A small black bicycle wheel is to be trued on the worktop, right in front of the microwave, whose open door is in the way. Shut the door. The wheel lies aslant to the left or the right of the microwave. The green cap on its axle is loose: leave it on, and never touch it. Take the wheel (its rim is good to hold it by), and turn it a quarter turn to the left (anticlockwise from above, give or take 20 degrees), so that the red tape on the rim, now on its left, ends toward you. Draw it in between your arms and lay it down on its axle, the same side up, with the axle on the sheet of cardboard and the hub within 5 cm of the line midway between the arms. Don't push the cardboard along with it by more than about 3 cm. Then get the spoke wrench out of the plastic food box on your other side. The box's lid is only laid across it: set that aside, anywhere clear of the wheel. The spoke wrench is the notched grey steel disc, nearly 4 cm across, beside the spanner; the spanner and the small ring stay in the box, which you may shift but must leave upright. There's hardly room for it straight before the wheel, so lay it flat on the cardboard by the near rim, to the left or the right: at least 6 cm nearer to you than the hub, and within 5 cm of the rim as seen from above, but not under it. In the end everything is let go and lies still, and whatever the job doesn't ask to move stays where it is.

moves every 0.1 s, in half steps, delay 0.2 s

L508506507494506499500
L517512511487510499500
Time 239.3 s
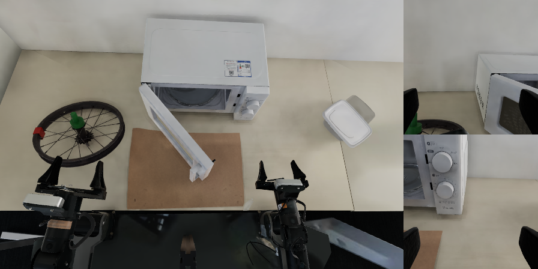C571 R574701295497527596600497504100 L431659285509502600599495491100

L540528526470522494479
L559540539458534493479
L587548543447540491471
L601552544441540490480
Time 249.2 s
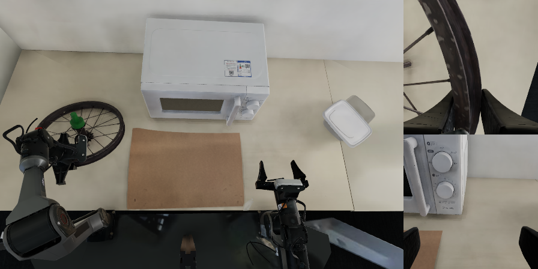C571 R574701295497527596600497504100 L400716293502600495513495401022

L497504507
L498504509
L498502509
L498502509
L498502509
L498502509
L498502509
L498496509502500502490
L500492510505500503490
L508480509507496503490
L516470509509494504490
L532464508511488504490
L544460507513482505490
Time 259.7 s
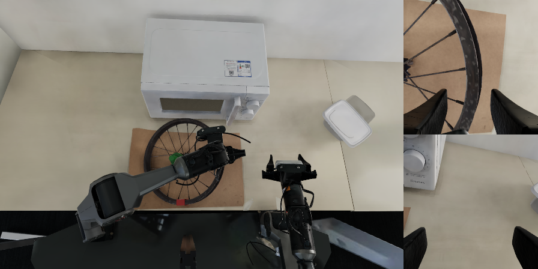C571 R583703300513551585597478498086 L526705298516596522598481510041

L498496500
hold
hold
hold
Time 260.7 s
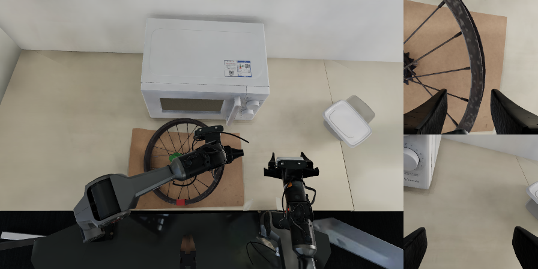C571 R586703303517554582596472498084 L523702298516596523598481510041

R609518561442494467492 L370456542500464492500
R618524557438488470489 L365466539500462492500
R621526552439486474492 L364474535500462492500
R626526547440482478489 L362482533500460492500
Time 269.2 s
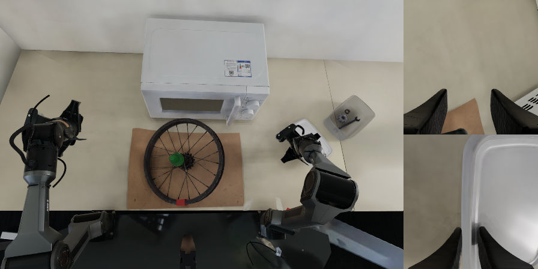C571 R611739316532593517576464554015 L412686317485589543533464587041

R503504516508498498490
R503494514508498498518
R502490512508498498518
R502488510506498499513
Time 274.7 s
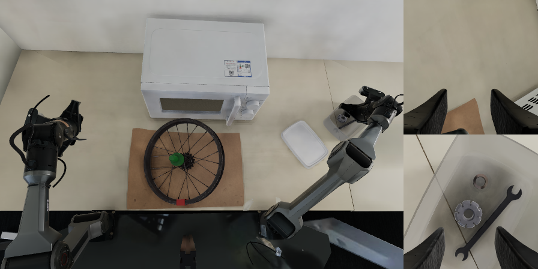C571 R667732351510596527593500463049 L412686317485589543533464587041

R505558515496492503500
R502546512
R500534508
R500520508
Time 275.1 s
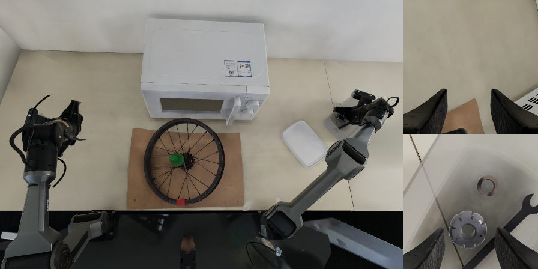C571 R668744353506597524595502467049 L412686317485589543533464587041

R502514508
R499514506500498498460
R497514505500498498460
R496514503498498500464
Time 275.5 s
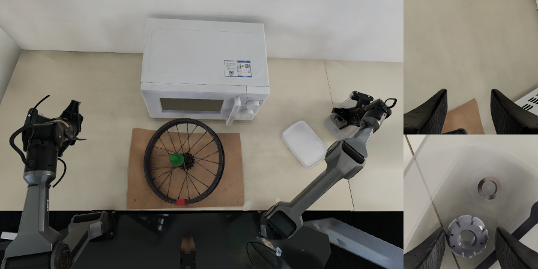C571 R669746354506597524595502468044 L412686317485589543533464587041

R498514502498498500464
R498514502498498500464
R498512500
R498512498
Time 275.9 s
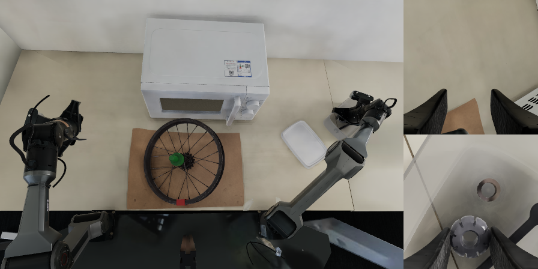C571 R669746354506597525595502468038 L412686317485589543533464587041

R498512498
R498510498
R500510498
R498510498
R498510498
R498510498
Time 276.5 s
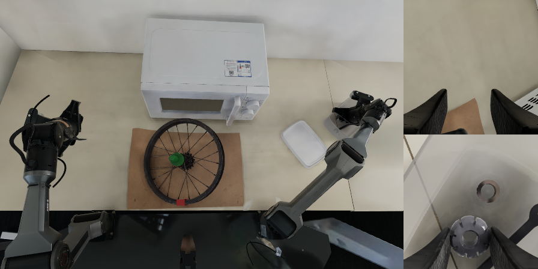C571 R669746354506597525595502468038 L412686317485589543533464587041

R498510498
R498500498
R498492498
R497466495500500498490
R496440491502500498490
R486408481505498495490
R481376475509496492490
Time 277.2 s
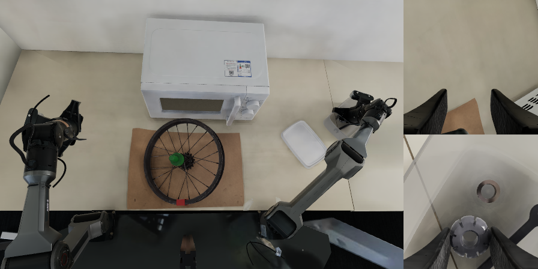C571 R669746354506597524595502468038 L412686317485589543533464587041

R455362473511486492490
R435362471509478492490
R400380462505470497490
R376396457502466502490
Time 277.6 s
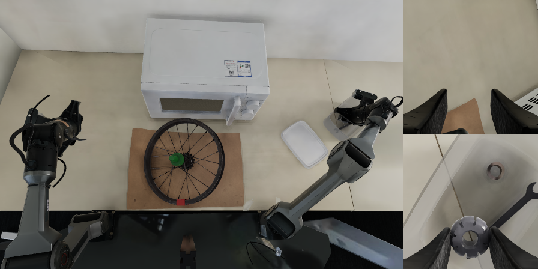C571 R663733348505597524596502472038 L412686317485589543533464587041

R359410454502462502490
R355418451502460502490
R352426447502460502490
R354432447504460501490
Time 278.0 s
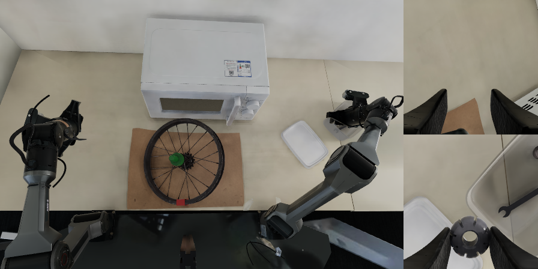C571 R643720340497598522599505491038 L412686317485589543533464587041

R352438445505460503490
R349444444507458503490
R347448442507458503490
R345452443507458505490
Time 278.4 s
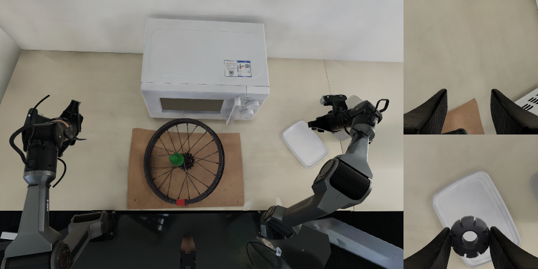C571 R618712331490598520599507514038 L412686317485589543533464587041

R345454443507458505490
R344458441508458507490
R344460439509458506490
R344462437510458508490
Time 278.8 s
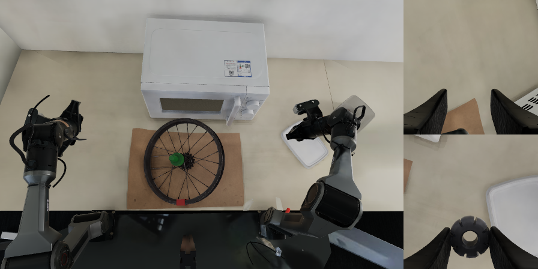C571 R593707322483597518592509537038 L412686317485589543533464587041

R346464437510458510490
R345464435508458511490
R347464432507456513490
R348462428505456513490
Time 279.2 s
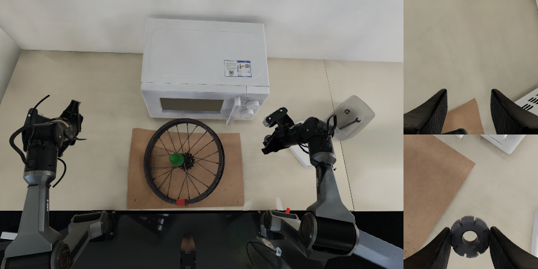C571 R567703313476596516579510561038 L412686317485589543533464587041

R349460425503456516490
R351460423501456516490
R353456423501454514490
R354452427501454514490
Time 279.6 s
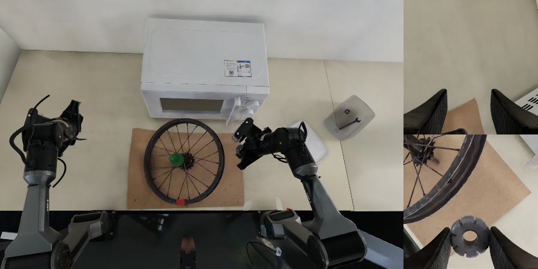C571 R541700302467594508558514580038 L412686317485589543533464587041

R352452429501454514490
R352458429499454515490
R351466431499454513490
R348472438500454510490
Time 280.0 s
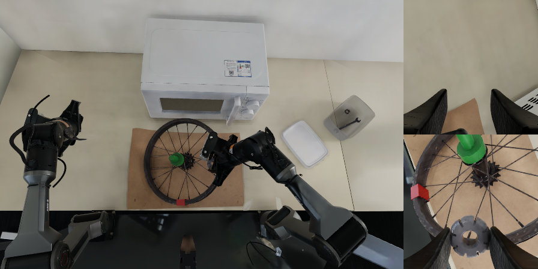C571 R516696290462592496531517593038 L412686317485589543533464587041

R348490446504456507490
R347504453508456507490
R354528465513460503490
R362546476516462501490
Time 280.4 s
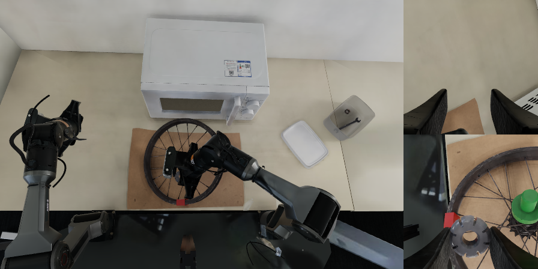C571 R491696280464592483504519598038 L412686317485589543533464587041

R375570488520466498490
R383584496522470497490
R396592503524474497490
R407594505524478499490
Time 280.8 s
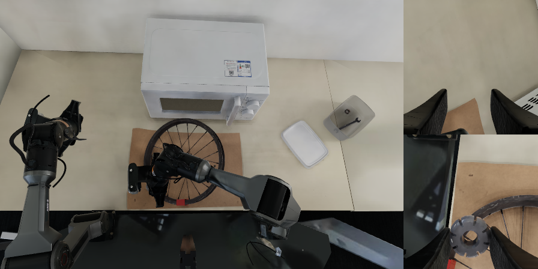C571 R468710275472594482483514598038 L412686317485589543533464587041

R430566507519484502490
R448538507515488505490
R467500509510494508490
R477478509506496509490
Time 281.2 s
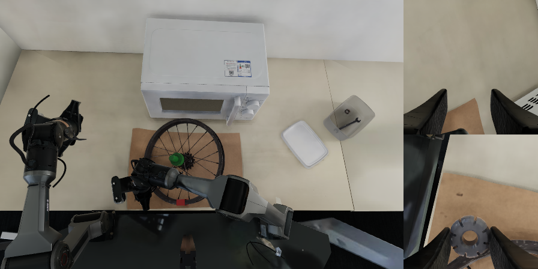C571 R456730274480597487472507596038 L412686317485589543533464587041

R483468508504498509490
R485466507504498509490
R489468506504500507490
R489468506504500507490
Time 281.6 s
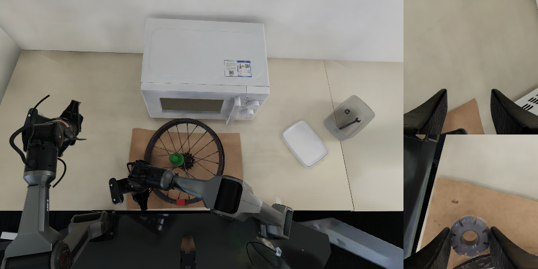C571 R454733274480597489470505595038 L412686317485589543533464587041

R491472506504500507490
R495476503501500506490
R496482503
R498490500
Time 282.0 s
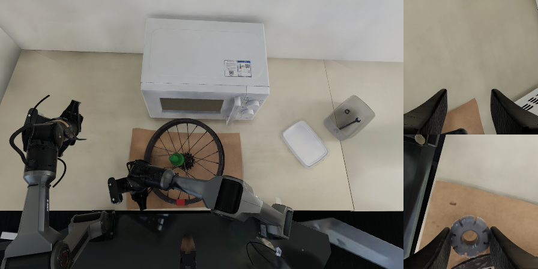C571 R453731275478597490470503595038 L412686317485589543533464587041

hold
hold
hold
hold
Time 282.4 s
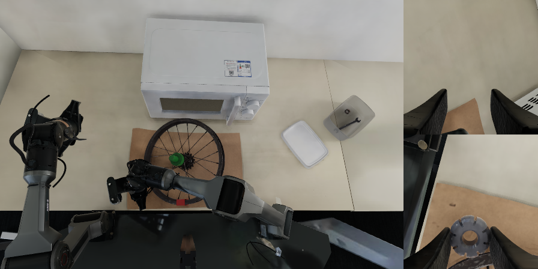C571 R452729275477597490469502595038 L412686317486589543533464587041

R502508502
R502516502
R505538503
R509558502
R511570502
R511578504
R509570504
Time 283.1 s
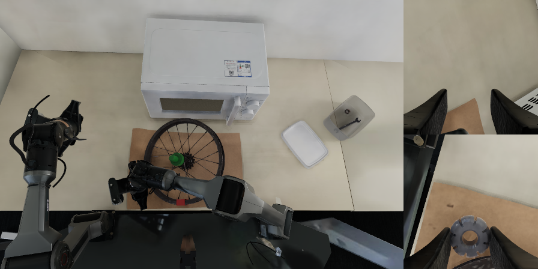C571 R453733275475596491468500595038 L412686317486589543533464587041

R509562504
R507546503
R506534501
R506526501497502496516
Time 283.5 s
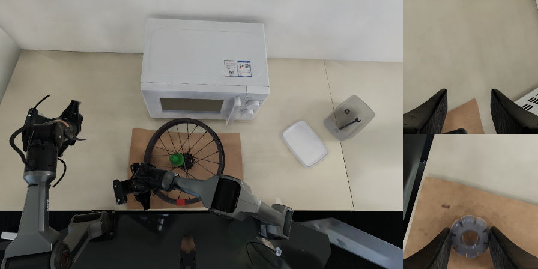C571 R453741275475596491468500595038 L412686317486589543533464587041

R508522500497502496516
R508520500497502496512
R508520500
R510520500497504495500
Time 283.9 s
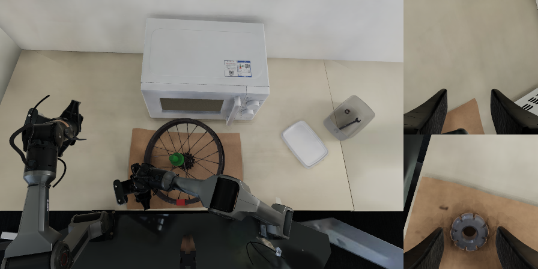C571 R453742276475596491468500595052 L412686317486589543533464587041

R510520500
R508506500
R504490501
R504462499
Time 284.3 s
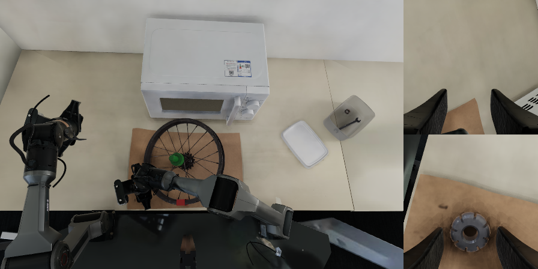C571 R454744276476597491468501595052 L412686317486589543533464587041

R506438501
R509410504
R512392510
R521388512
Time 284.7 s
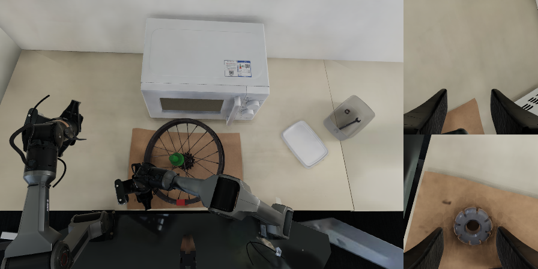C571 R455741275477597490469503595052 L412686317486589543533464587041

R527392513
R523416512
R519436510
R510460508
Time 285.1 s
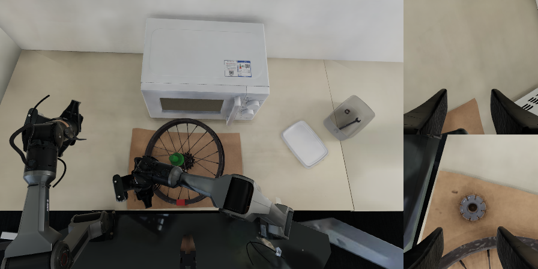C571 R458725276477597489469504595052 L412686317486589543533464587041

R505474505
R501482504
R499482504
R499482504
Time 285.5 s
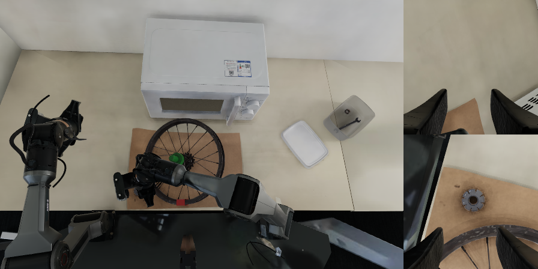C571 R460721277477597489469504595052 L412686317486589543533464587041

R499482504
R499484504
R500490502
R500496500
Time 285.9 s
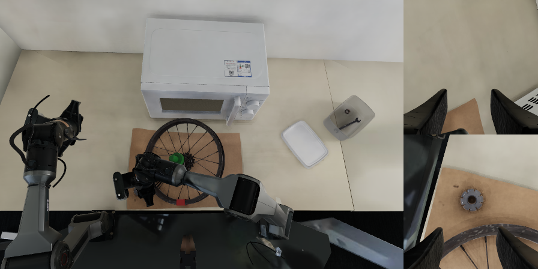C571 R459720277477597490469503595052 L412686317486589543533464587041

hold
hold
hold
hold
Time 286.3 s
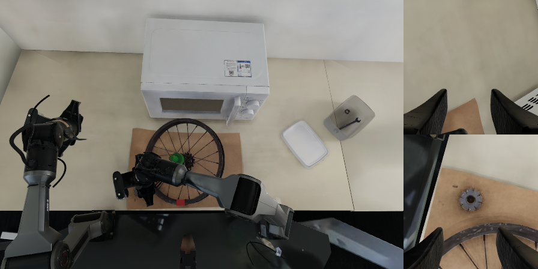C571 R459719278477597490469502595052 L412686317486589543533464587041

hold
hold
hold
hold
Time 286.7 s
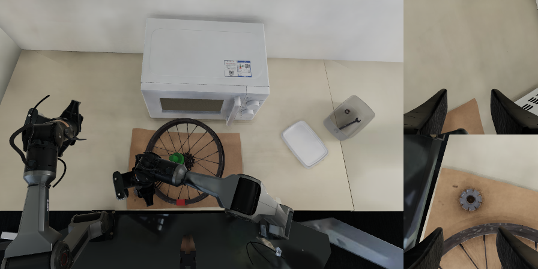C571 R459719278477597490469502595052 L412686317486589543533464587041

hold
hold
hold
hold
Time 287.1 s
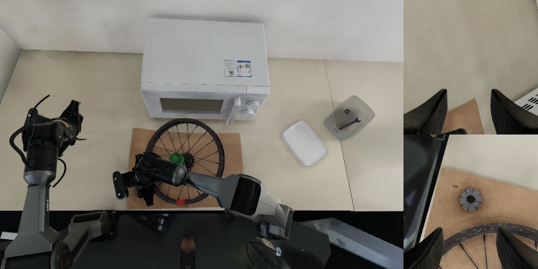C571 R459719278477597490469502595052 L412686317486589543533464587041

hold
hold
hold
hold
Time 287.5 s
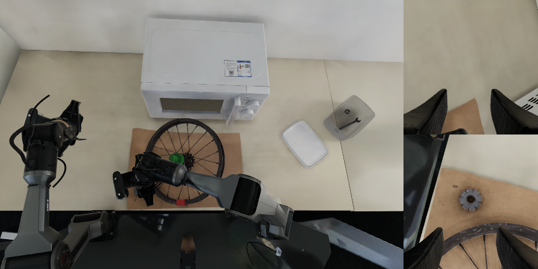C571 R459719278477597490469502595052 L412686317486589543533464587041

done
